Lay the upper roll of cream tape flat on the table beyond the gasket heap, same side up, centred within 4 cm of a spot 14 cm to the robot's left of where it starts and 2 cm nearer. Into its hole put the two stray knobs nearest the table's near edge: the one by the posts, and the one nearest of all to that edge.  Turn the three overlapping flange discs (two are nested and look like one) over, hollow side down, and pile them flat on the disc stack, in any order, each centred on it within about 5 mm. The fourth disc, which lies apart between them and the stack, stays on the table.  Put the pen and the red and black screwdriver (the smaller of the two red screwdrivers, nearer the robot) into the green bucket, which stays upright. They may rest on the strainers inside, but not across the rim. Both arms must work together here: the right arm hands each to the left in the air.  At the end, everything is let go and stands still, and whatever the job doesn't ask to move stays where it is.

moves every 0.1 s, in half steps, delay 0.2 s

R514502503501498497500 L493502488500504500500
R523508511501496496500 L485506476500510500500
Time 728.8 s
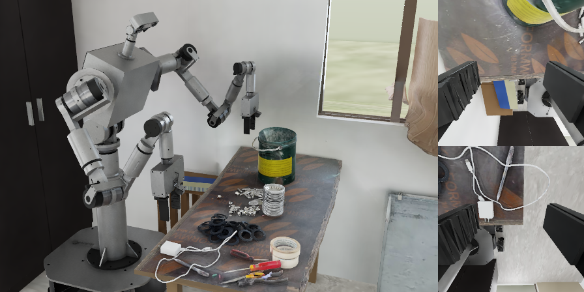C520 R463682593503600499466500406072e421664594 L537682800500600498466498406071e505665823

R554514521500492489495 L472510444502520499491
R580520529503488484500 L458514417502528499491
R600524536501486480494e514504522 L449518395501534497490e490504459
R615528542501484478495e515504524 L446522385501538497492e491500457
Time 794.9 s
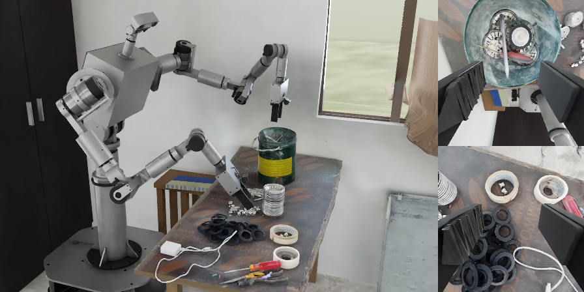C520 R526693634558581501501500400061e426671620 L564658770494600502466500406059e533626811

Re503500509
hold
hold
hold
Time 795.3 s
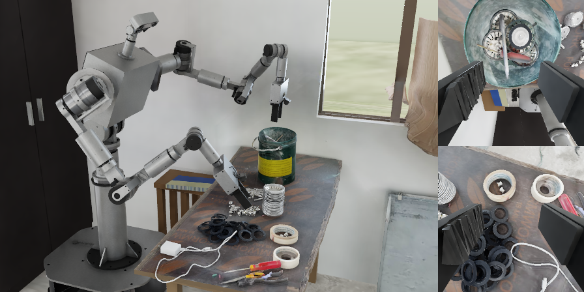C520 R526692633559581500500500400061e425672620 L564658770494600502466500406059e533626811

hold
hold
hold
hold
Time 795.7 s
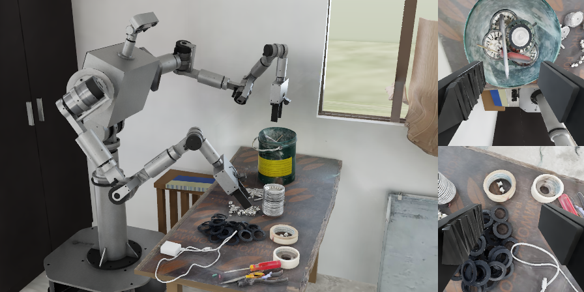C520 R526692633559581500500500400061e425672620 L564658770494600502466500406059e533626811

hold
hold
hold
hold
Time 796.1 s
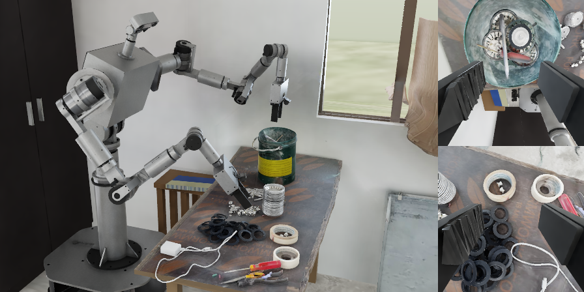C520 R526692633559581500500500400061e425672620 L564658770494600502466500406059e533626811

hold
hold
hold
hold
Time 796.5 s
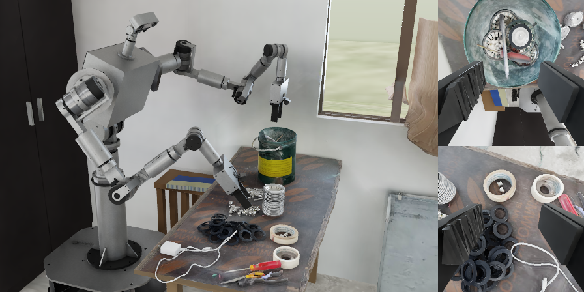C520 R526692633559581500500500400061e425672620 L564658770494600502466500406059e533626811

done
